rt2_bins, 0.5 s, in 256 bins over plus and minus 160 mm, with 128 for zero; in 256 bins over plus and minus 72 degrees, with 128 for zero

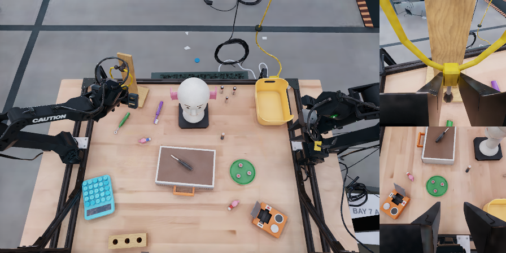R -4 -321 290, 0 54 -84, 100 -1 -1, 30. L 246 266 140, 79 -20 -58, -24 -97 0, 18. Camera -308 -17 1031, 40 2 -91, 1 -100 -1

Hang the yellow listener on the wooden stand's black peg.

0 128 128 128 128 128 128 160 142 125 127 128 128 128 255
